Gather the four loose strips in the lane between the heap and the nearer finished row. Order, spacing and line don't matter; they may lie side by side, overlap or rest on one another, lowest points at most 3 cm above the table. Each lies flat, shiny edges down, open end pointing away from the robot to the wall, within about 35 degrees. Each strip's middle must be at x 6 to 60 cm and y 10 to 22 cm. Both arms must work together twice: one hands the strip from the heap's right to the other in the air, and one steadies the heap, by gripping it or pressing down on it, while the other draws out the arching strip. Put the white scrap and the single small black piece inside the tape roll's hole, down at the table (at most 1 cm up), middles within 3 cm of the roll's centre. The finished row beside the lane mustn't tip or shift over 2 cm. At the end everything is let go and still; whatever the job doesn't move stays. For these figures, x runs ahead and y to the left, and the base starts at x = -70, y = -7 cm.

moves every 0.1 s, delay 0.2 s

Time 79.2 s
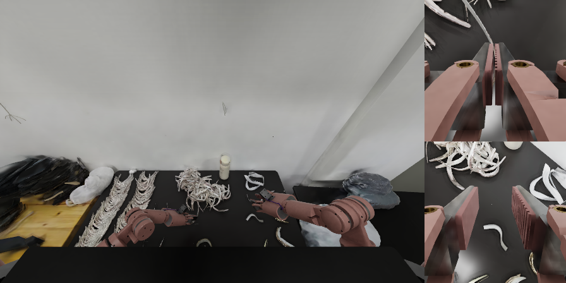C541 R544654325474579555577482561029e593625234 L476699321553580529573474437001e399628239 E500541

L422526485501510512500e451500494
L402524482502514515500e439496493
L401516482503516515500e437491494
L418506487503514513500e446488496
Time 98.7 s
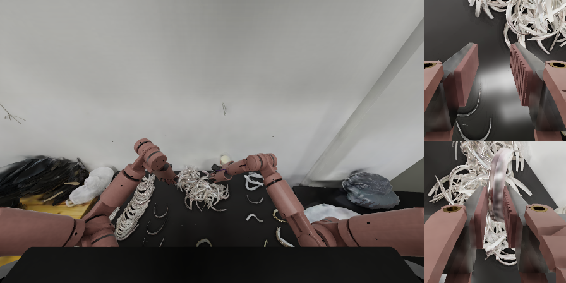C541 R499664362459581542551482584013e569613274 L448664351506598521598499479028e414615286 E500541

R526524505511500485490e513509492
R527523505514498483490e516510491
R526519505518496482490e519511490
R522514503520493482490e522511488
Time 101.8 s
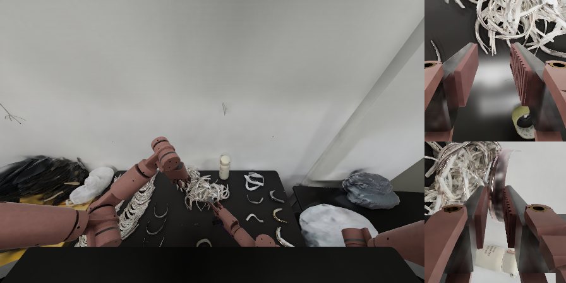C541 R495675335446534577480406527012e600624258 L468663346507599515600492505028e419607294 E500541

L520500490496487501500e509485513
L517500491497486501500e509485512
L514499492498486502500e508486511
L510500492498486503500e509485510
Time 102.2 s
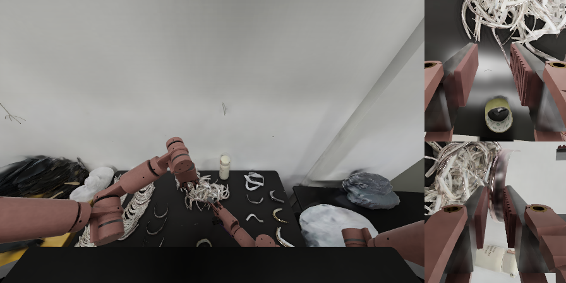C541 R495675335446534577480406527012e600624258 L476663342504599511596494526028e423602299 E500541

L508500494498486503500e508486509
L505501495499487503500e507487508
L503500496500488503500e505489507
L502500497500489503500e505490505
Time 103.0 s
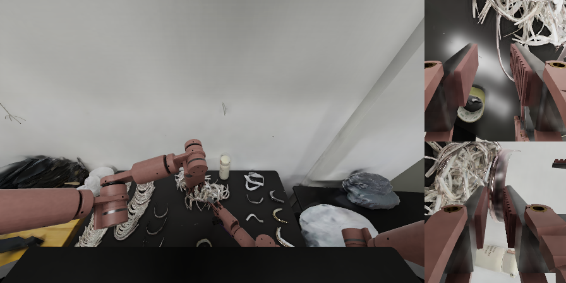C541 R495675335446534577480406527012e600624258 L480664338494600508583501556028e428593304 E500541

hold
hold
hold
hold
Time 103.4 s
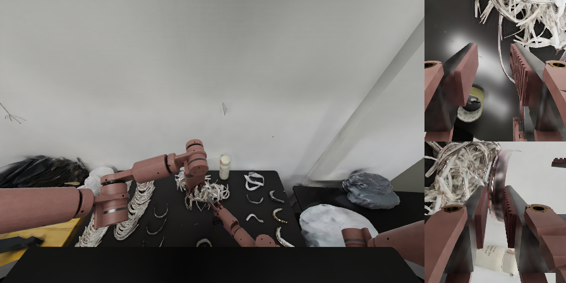C541 R495674334445534576480406528012e603624260 L479664338493599508582501557028e428593305 E500541

R500487498500497500490
R501474495500494500490
R502474497500497500490
R502480499
R500485498
R500489499
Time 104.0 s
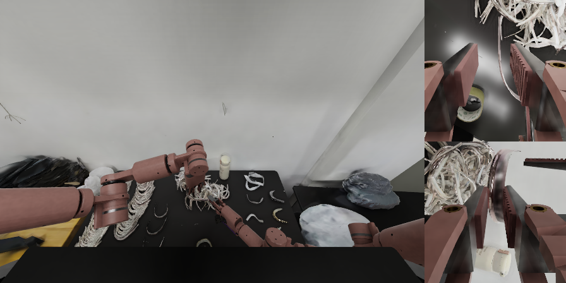C541 R496666333443535574478406527012e607623262 L479664338493599508582501557028e428593305 E500541

R500495500
hold
hold
hold
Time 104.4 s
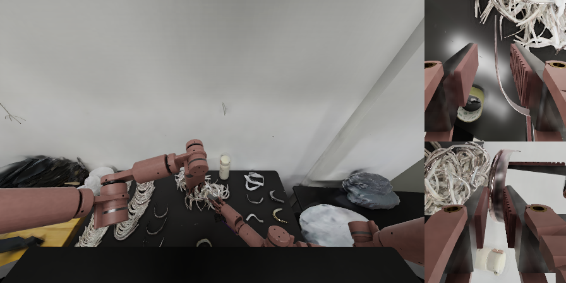C541 R496663333443535574479406527012e608623263 L479664338493599508582501557028e428593305 E500541

L500500500500500500473
L500500500500500500473
L500500499500500500484
hold
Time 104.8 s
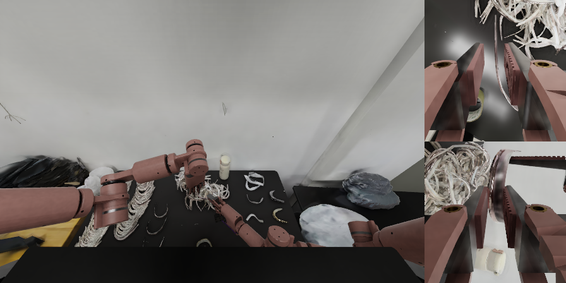C541 R496663333442535574479406527012e608623263 L480664338493599508582501558002e428593305 E500541

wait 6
R500500500500500500518
R500500500500500500518
R500500500500500500515
hold
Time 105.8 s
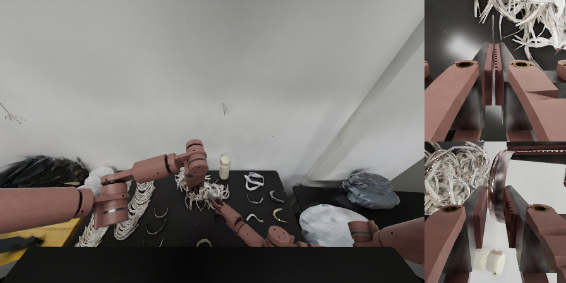C541 R496663332442535574479406527027e608623263 L480664338493599508582501557001e428593305 E500541

hold
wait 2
R512487484
R525475468
R534471470
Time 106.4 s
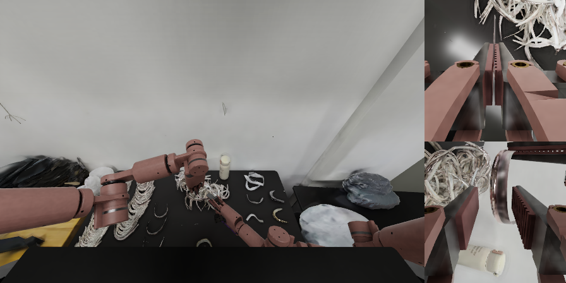C541 R498660331443534575479406527029e611623262 L479664338493599508582501557001e428593305 E500541

R539469479
R524483490
R506496497
hold
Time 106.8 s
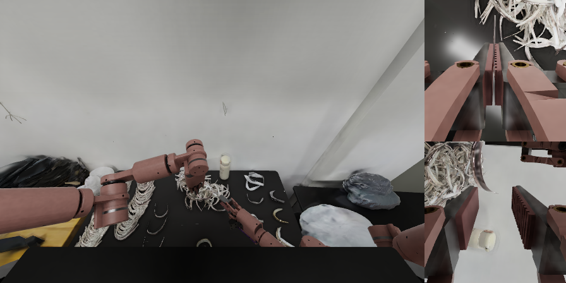C541 R512650322443534575479406527029e623622260 L480664338493599508582501557001e428593305 E500541

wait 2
L492482503500509500500
L483464506500517500500
L471460512501515500500
L463462515501512500500
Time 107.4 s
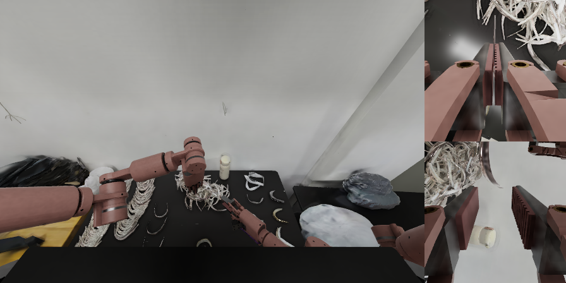C541 R511650322443534575479406527029e624621260 L474654339494599508590502544001e423591308 E500541

L460464516500506500500
L460463516
L461463515
L461463515
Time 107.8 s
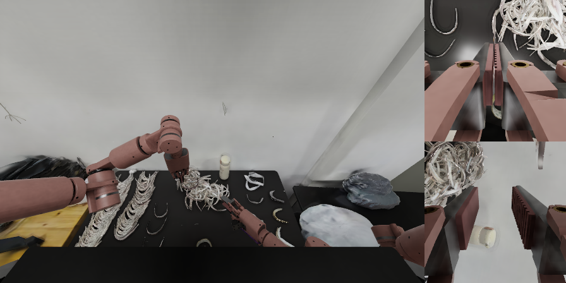C541 R511650322443534574479406527029e624621260 L459641344494599508593502537001e413588314 E500541

L460462516
L460462516
L477478509
L494494503e491494504
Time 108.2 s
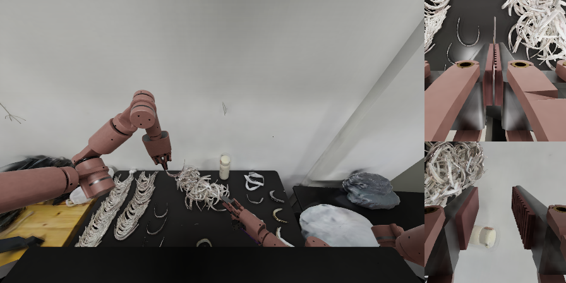C541 R511650322443534574479406527029e624621260 L443625350494600508593502537001e405582319 E500541

Le495497502
hold
hold
hold
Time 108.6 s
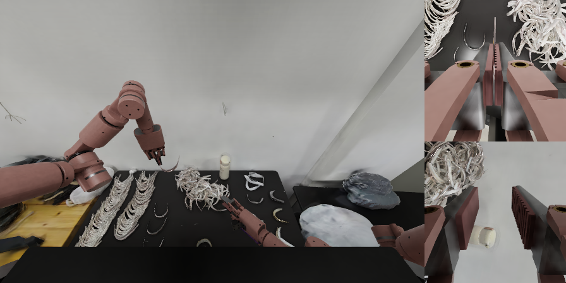C541 R511650322443534574479406527029e624621260 L441623351495599508593502537001e401580320 E500541

L501505501500500499500e498503499
L502520506499499497500e494511496
L500540511497498496500e489521491
L494558515496497496500e485529486
L486572518497497496500e482534481
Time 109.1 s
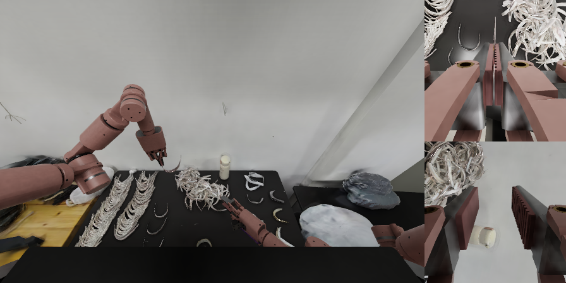C541 R511650322443534574479406527029e624621260 L442635355500600507593497538001e398586317 E500541

L475582517499497498500e479536477
L463588513e477536473
L454587508501500503500e478533471
L449581501502501505500e480529471
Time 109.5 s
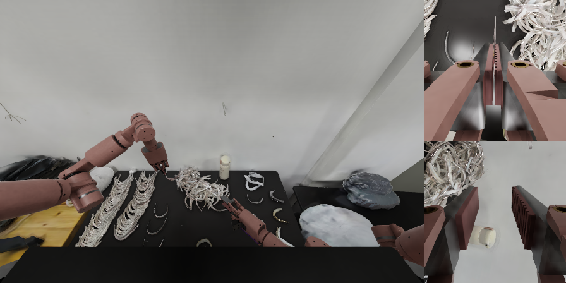C541 R511650322443534574479406527029e624621260 L431669363502600507592495540001e390599308 E500541

L451569495501502505500e482523474
L459553492500503505500e487516480
L474531493500502503500e492510487
L490512496e496504495
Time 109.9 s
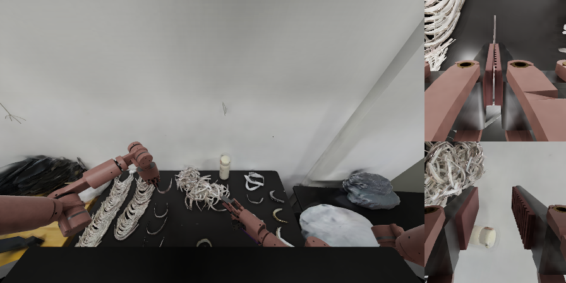C541 R511650322443534574479406527029e624621260 L413695361496600508593501536001e384608299 E500541

L498502499
hold
hold
hold
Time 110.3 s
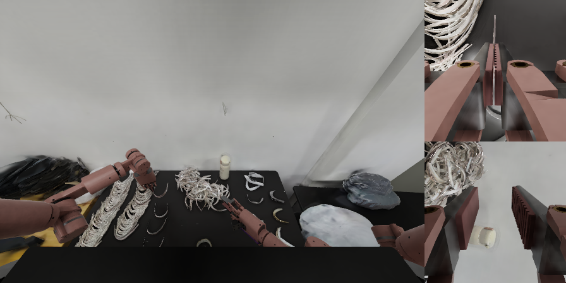C541 R511650322443534574479406527029e624621260 L411696361495600509593501536001e383609297 E500541

L501506500
L501512500
L501514500
L501514500
L501514500
L501514500
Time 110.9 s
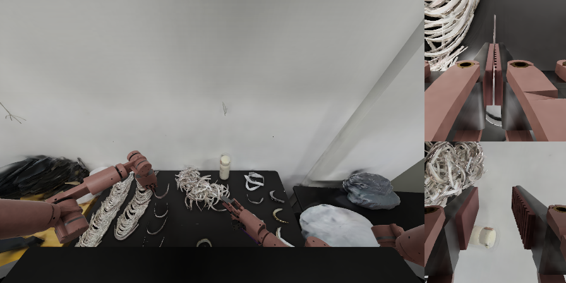C541 R511650322443534574479406527029e624621260 L411701361496600509593501537001e384609297 E500541

L501514500
L501511499
L501511499
L501513500
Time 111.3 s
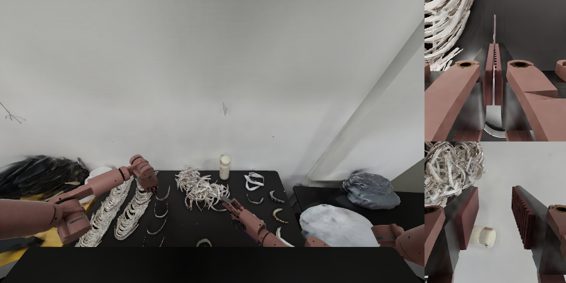C541 R511650322443534574479406527029e624621260 L412708361496600509593501537001e387610297 E500541

L501514500
L501513500
L501513500
L501514500
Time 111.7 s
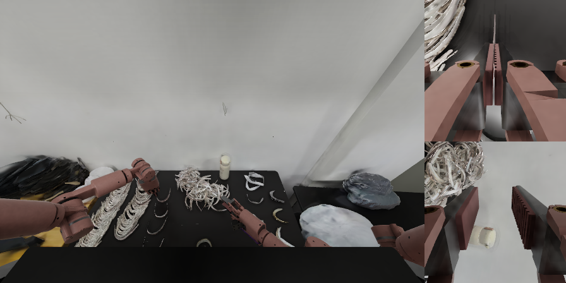C541 R511650322443534574479406527029e624621260 L412713361496600509593501537001e389609298 E500541

L501514500
L501511500
L501504500500500500522
L501500500500500500522
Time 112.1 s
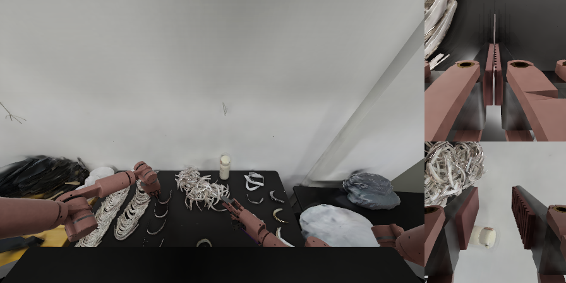C541 R511650322443534574479406527029e624621260 L412718361496599509593501536003e391609299 E500541

L500500500500500500517
hold
hold
hold
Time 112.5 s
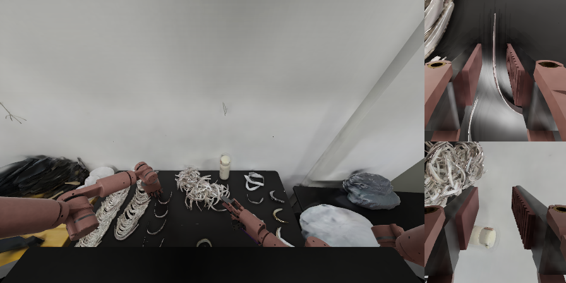C541 R511650322443534574479406527029e624621260 L412718361496599509593501536021e391609299 E500541

hold
L501484498
L501468497
L488461497
L477456500
L472454501
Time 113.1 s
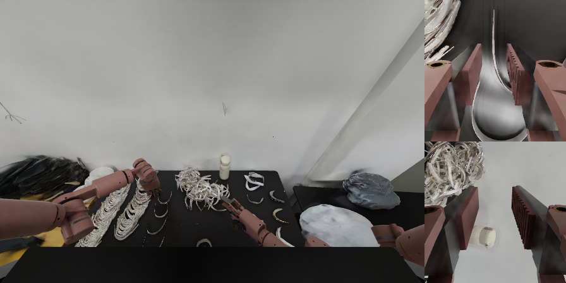C541 R512650322443534575479406527029e624621259 L411707360495600509593501536021e386610297 E500541

L473454501
L484474501
L495493501
hold
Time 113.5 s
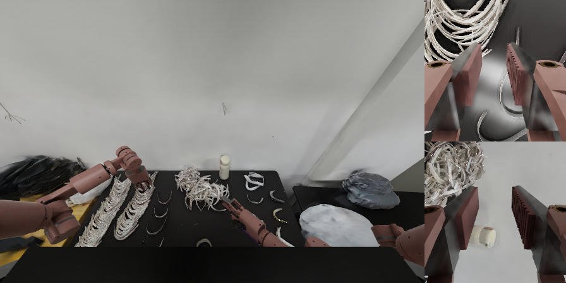C541 R511650322443534574479406527029e624621260 L401690361496599509593501537021e376609296 E500541

hold
hold
hold
hold
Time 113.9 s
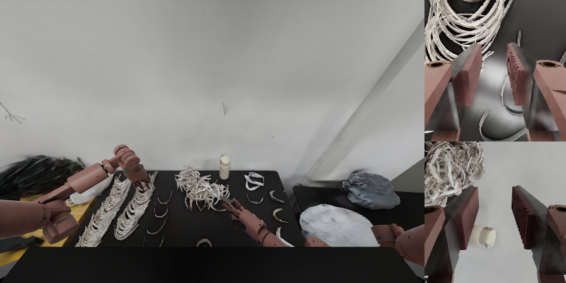C541 R511650322443534574479406527029e624621260 L402690361496599509593501536021e375608296 E500541

hold
hold
hold
hold
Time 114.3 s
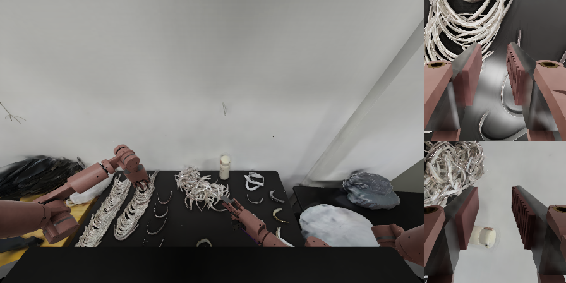C541 R511650322443534574479406527029e624621260 L402690361496599509593501536021e375608296 E500541

hold
hold
hold
hold
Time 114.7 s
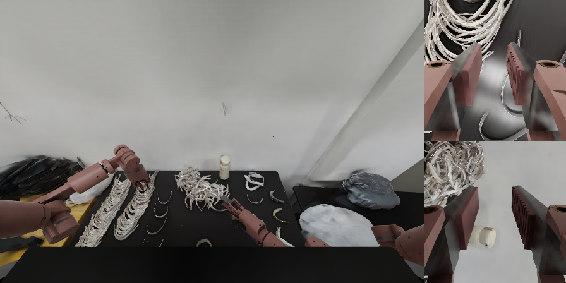C541 R511650322443534574479406527029e624621260 L402690361496599509593501536021e375608296 E500541

done
